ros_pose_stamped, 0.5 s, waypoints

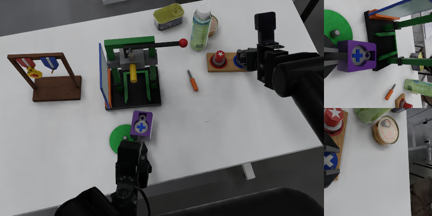R 635 -312 54, 67 3 -74, 2 -100 -2, 26. L 386 58 51, 79 -22 -57, -27 -96 0, 12. Camera 136 32 900, 39 -6 -92, -16 -99 0
right_pose: {position: {x: 0.6347, y: -0.3120, z: 0.0542}, orientation: {x: -0.932, y: -0.006, z: -0.362, w: 0.011}}
right_gripper: {position: 0.0259}
left_pose: {position: {x: 0.3863, y: 0.0577, z: 0.0510}, orientation: {x: 0.878, y: -0.119, z: 0.459, w: 0.063}}
left_gripper: {position: 0.0121}

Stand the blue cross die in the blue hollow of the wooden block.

right_pose: {position: {x: 0.6349, y: -0.3113, z: 0.0480}, orientation: {x: -0.932, y: -0.006, z: -0.363, w: 0.012}}
right_gripper: {position: 0.0000}
left_pose: {position: {x: 0.3855, y: 0.0578, z: 0.0502}, orientation: {x: 0.878, y: -0.119, z: 0.459, w: 0.062}}
left_gripper: {position: 0.0000}
